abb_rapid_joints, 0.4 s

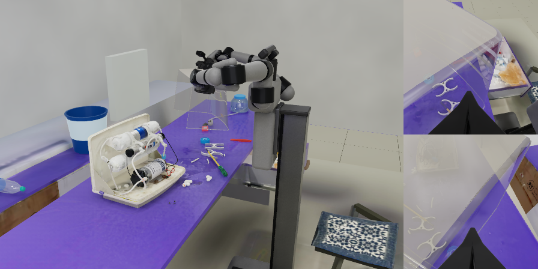R joints -34 80 -7 -87 50 13 -88, 488 -365 392, 27 80 -53, 94 -33 -1, 0. L joints -88 78 -79 -136 68 5 -50, 260 -24 402, -16 -89 -43, -99 17 2, 0. Camera -369 1677 833, 35 -87 -34, -93 -38 0
T_ROB_R: MoveAbsJ [-34.2,79.8,-7.3,-87.0,49.8,12.8,-88.2], vmax, fine, tool0;
T_ROB_R: g_MoveTo 0.0;
T_ROB_L: MoveAbsJ [-87.7,78.0,-78.6,-135.9,68.0,4.8,-50.4], vmax, fine, tool0;
T_ROB_L: g_MoveTo 0.0;

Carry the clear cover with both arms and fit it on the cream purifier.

T_ROB_R: MoveAbsJ [-39.7,82.6,-5.4,-96.0,55.8,20.3,-89.9], vmax, fine, tool0;
T_ROB_L: MoveAbsJ [-93.2,88.5,-72.4,-130.5,75.2,7.4,-64.9], vmax, fine, tool0;
